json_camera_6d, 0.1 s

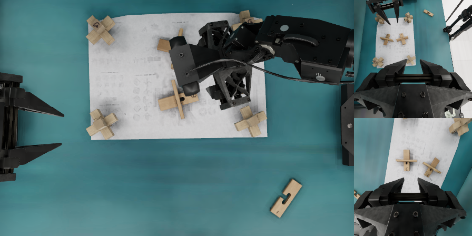R 59 -84 593, -33 14 93, -27 -96 5, 42. L -203 19 478, 66 7 75, -4 100 -6, 43. Camera 698, 0 -2 -100
{"right": {"position": [0.059, -0.084, 0.593], "rotation": [-0.904, 0.234, -0.358, -0.267, -0.963, 0.045], "gripper": 0.042}, "left": {"position": [-0.203, 0.019, 0.478], "rotation": [0.750, -0.009, -0.661, -0.040, 0.997, -0.059], "gripper": 0.043}}

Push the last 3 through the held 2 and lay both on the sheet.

{"right": {"position": [0.055, -0.088, 0.584], "rotation": [-0.894, 0.238, -0.379, -0.269, -0.963, 0.030], "gripper": 0.042}, "left": {"position": [-0.232, 0.007, 0.467], "rotation": [0.790, -0.010, -0.613, -0.012, 0.999, -0.032], "gripper": 0.043}}
